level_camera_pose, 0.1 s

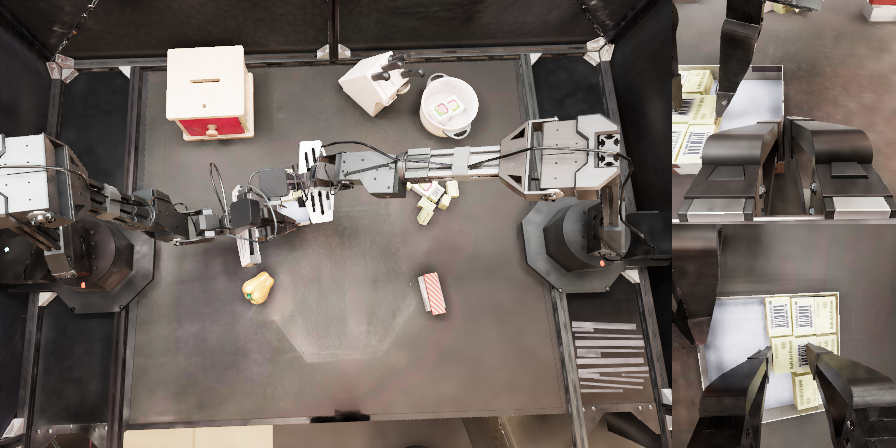R -75 888 268, -43 90 12, -15 -20 97, 27. L -89 890 197, 89 43 14, 16 -1 -99, 1. Camera 917, 0 98 22, 100 0 0
R481722317457590512485480597027 L478722299589543514516499401001

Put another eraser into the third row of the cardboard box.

R483717317455588513485479597025 L478722299589543514516499401000
